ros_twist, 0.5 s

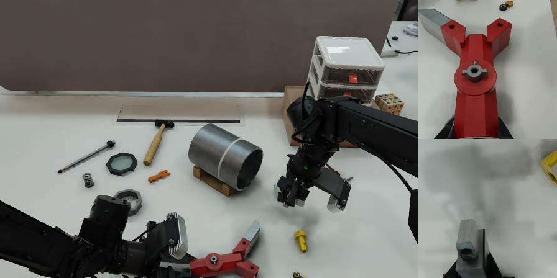R 449 -168 49, 14 19 -97, -87 49 -3, 18. L 292 34 20, 14 -86 -49, -99 -16 0, 32. Camera -43 1 606, 77 0 -63, 0 -100 0

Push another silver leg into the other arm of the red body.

right_twist: {linear: {x: -0.141, y: 0.014, z: 0.051}, angular: {x: -0.27, y: -0.02, z: 1.32}}
right_gripper: {position: 0.000}
left_twist: {linear: {x: 0.000, y: 0.000, z: 0.000}, angular: {x: 0.00, y: 0.00, z: 0.00}}
left_gripper: {position: 0.000}
